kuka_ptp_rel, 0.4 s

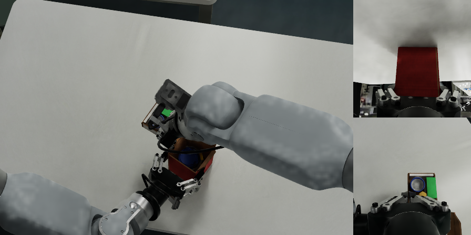R joints 62 65 -102 101 112 -38 -5, 493 15 171, 19 36 -91, 88 -47 0, 2. L joints -28 -65 109 -117 93 30 56, 475 -58 74, 77 -49 -41, 53 85 -1, 79. Camera 104 -50 1204, 38 3 -92, 7 -100 0

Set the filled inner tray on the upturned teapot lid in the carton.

R: PTP_REL {A1 6.29, A2 -2.10, A3 -6.67, A4 6.78, A5 2.72, A6 4.19, A7 1.39}
R: GRIP(0.0)
L: GRIP(72.2)
